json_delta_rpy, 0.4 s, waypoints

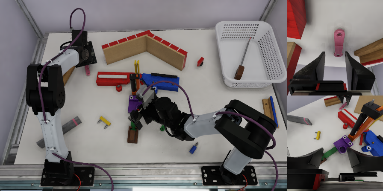R 249 42 70, 55 77 -32, 81 -59 -3, 89. L 528 288 34, 63 15 -76, -25 97 -1, 48. Camera -177 -14 929, 50 3 -87, 0 -100 -3

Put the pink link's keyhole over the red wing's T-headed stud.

{"right": {"position": {"x": 0.4, "y": 0.6, "z": 1.4}, "rotation": {"roll": 0.3, "pitch": -0.2, "yaw": 0.0}}, "left": {"position": {"x": -5.4, "y": 4.0, "z": -14.3}, "rotation": {"roll": 0.0, "pitch": 0.3, "yaw": 0.5}}}
